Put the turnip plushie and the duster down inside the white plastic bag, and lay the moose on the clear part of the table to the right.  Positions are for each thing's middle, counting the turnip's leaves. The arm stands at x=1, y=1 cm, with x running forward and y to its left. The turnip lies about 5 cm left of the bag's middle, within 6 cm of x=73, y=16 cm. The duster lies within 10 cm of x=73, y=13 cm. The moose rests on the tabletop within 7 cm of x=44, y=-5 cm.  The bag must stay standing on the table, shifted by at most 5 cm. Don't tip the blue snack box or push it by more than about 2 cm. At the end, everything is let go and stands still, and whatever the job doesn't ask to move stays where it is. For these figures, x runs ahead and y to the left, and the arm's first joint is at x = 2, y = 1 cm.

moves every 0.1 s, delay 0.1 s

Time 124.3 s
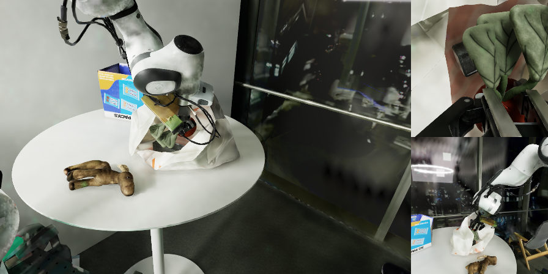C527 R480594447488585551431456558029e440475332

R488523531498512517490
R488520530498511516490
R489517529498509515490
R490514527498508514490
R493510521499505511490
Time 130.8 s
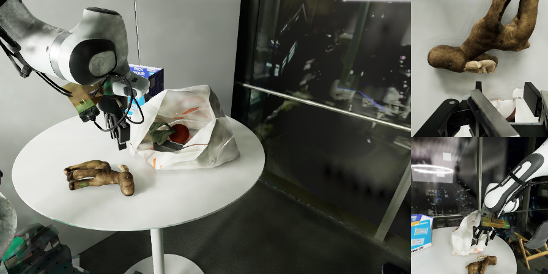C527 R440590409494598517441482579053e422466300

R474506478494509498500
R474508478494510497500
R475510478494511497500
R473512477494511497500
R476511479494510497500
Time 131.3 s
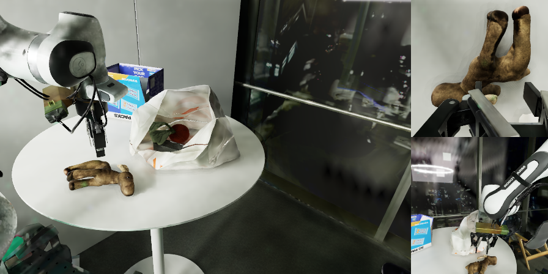C527 R429593404495599510451488586053e419466299

R482512482495510496500
R489513485495509496500
R493513488496508496500
R496513490496507497500
R498513492497506498500
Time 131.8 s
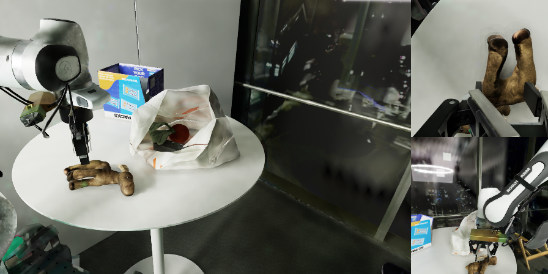C527 R420598399497600504462495592053e417466299

R499513493497505498500
R499513494497504497500
R499513494497504497500
R500511496498504497500
R501508497499503498500
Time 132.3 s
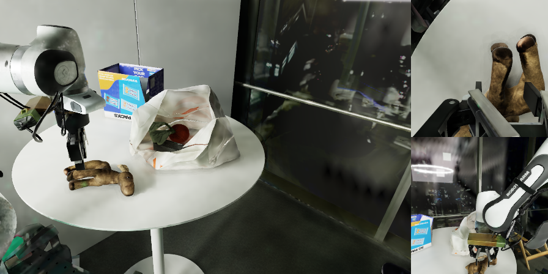C527 R418601397498600501468499595053e417466301

R503505499
R504504500
R504503500
R504503500
R503503500
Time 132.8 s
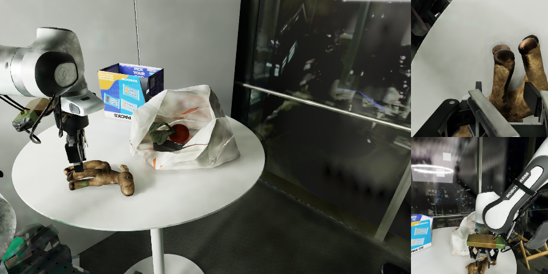C527 R418602397499600500470500595053e417466302

R502502500
R501502500
hold
hold
hold
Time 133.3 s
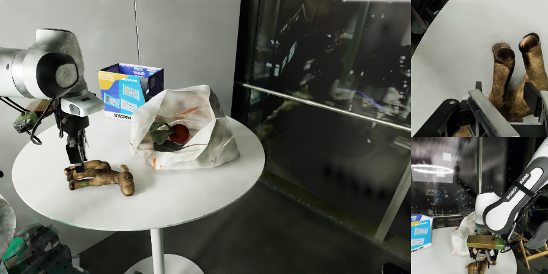C527 R419603397500600500470500595053e418466303

hold
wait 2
R501510499500499500500
R501518499
R501521499499498500500
R500523499
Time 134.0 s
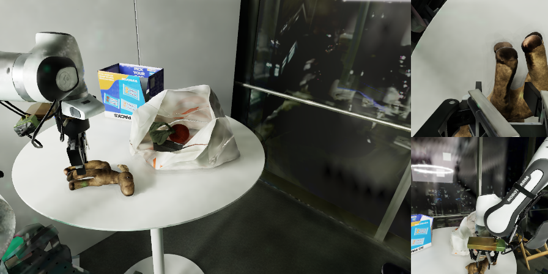C527 R419605397500600501469500595053e418466304

R499521501
R499518502
R499515502
R499513501
R499511501
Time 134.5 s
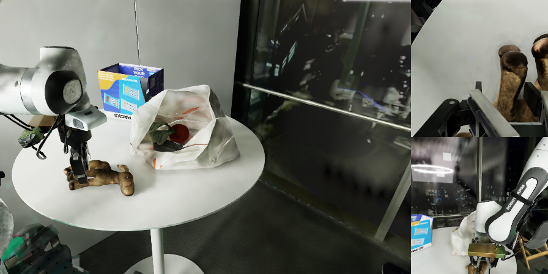C527 R419612396500600500468500595053e421467311

R499511501
R499511501
R499509501
R500506500
R500504500
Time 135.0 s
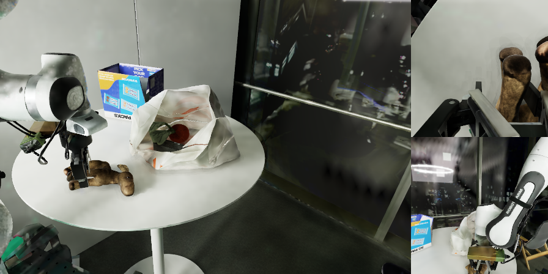C527 R419615397500600500468500595053e423468314

hold
hold
hold
R500501501500500500460
R500501501500500500460
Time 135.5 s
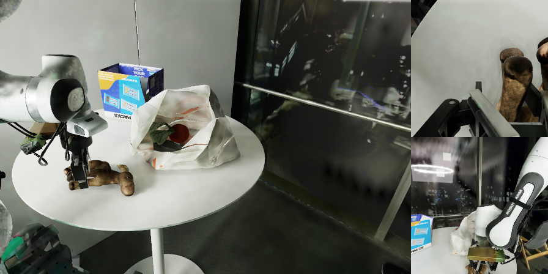C527 R419616397500600500468500595051e423468315

R500500501500500500460
R500500500500500500460
R500500500500500500469
R500500500500500500473
R500500500500500500474
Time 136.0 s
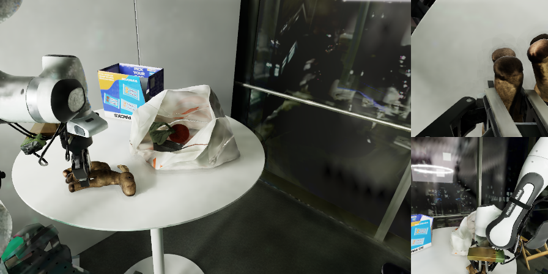C527 R419616397500600500468500595026e424468315

R500500500500500500475
R500500500500500500475
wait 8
R502492499
R504484498
R515477491500497500490
R526471483500494500490
R530470480500493500490
R536474474500492499490
R538479471500491500490
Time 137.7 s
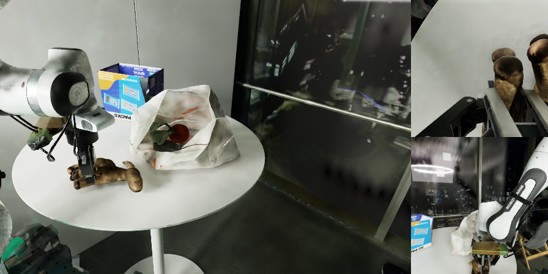C527 R425611395500600500465501594025e422467309

R541483468499490500490
R529487475499492501490
R529488476500492501490
R531489476500491501490
R537489474500490502490
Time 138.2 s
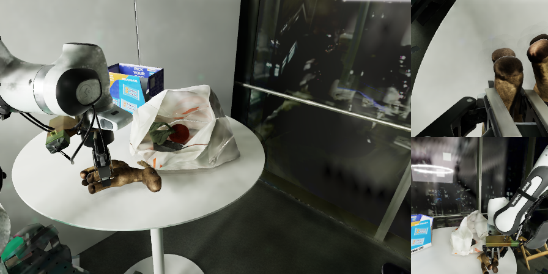C527 R439608387502600499456502590025e420466301

R529490479500492502490
R531490480500491501490
R533491480500490501490
R539491478500489501490
R531492481500491501490
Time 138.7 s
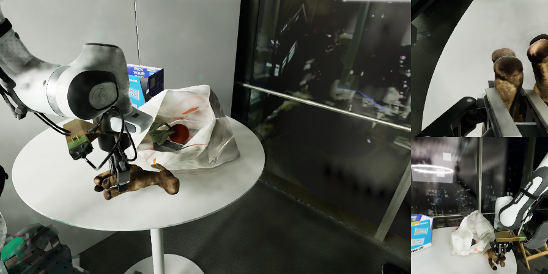C527 R452607382502600499448502586025e420466298

R533493483500490501490
R535493484500489501490
R532494485500489501490
R535497487500489501490
R535499491500488501490
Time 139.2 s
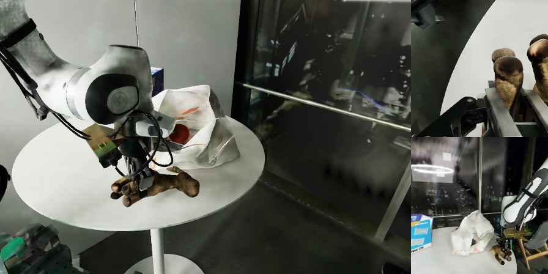C527 R465607376502600499440502580025e423466298

R527500495500490501490
R525505499500490502490
R522509502501491502490
R518508503501492501490
R516511503501492501490
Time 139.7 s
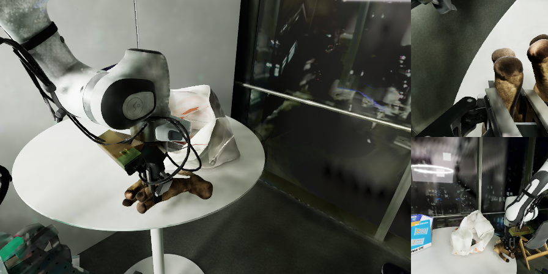C527 R474608373501600499433501574025e426466300

R513511503501493501490
R512510503501493501490
R510509503500494501490
R509508503500495501490
R508508504501495501490
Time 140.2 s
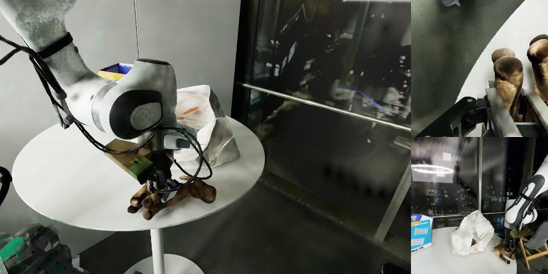C527 R477613373500600499429501570024e430466305

R508508504501495500490
R507508503501495500490
R506505503501496500490
R506502503501496501490
R506500502501497501490
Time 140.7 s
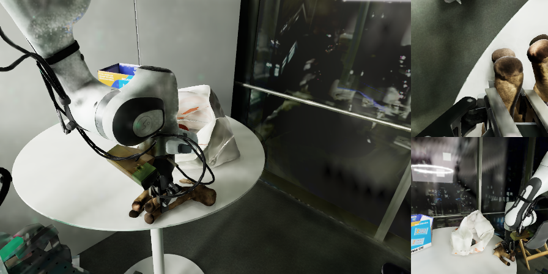C527 R477616373500600499427501568024e433467308

R506499502
R505499502
R505499502
R503499502
R501499502
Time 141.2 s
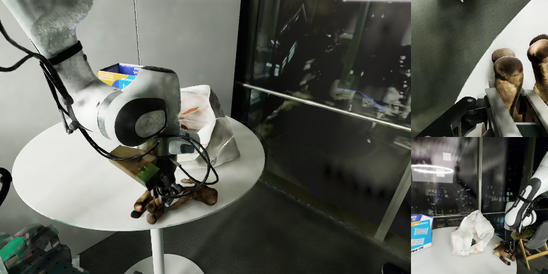C527 R479616373500600500425501567024e433467308

R498500503
R497500503
R497500502
R497500501
hold
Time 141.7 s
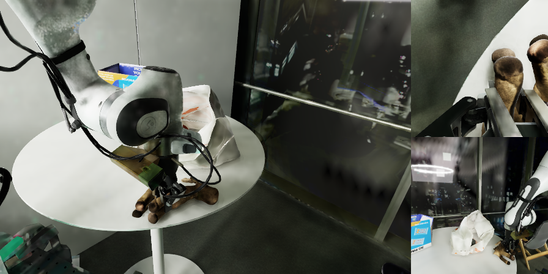C527 R479616374500600500425500566024e434467308

hold
hold
R500500499499500500529
R500499499499500500529
R500499499499500500529
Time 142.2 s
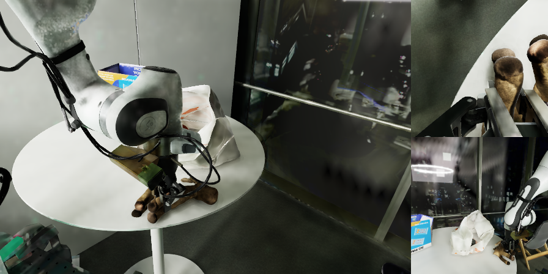C527 R479616374500600500425499566028e434467309

R500499499499500500521
R500499499499500500512
hold
hold
hold
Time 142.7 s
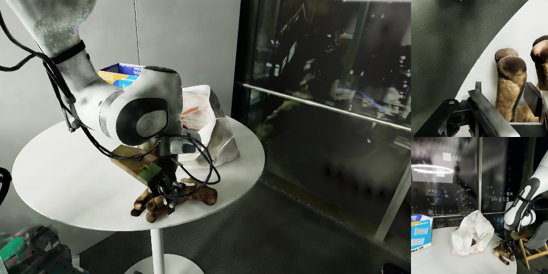C527 R479616374499600500425500566054e434467309

hold
hold
hold
hold
hold
R500493500
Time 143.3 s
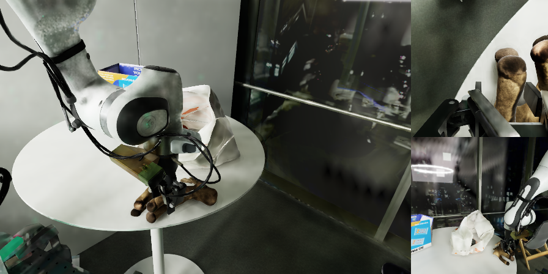C527 R479616374499600500425500566054e434467309

R500486500
R500473500
R500461499
R500448499501501499533
R499440498502501498533
